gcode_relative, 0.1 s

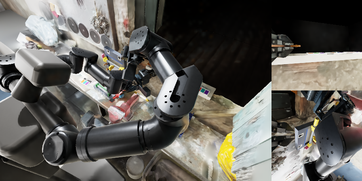R 456 -8 337, 27 69 -68, -63 66 42, 7. L 610 -126 202, 94 -34 4, 4 0 -100, 5. Camera 12 -461 824, 48 41 -77, 65 -76 0

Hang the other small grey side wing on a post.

T1 G91 G1 X0.0 Y0.0 Z0.0 A0.0 B0.0 C0.0 S6.2
T2 G91 G1 X-11.9 Y-12.1 Z3.8 A-1.9 B1.4 C-1.9 S0.0
